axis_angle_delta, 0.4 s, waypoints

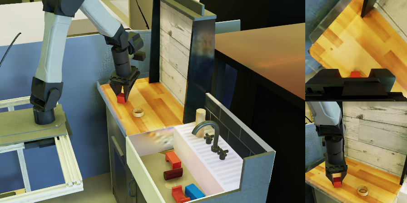R 289 152 109, 17 17 -97, 70 -72 -1, 26. Camera -40 -1031 761, 31 82 -48, 93 -36 0

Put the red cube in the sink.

position: 0.6 -0.3 5.2; rotation: 0.47 -0.88 -0.11 5.2; gripper: 0.0
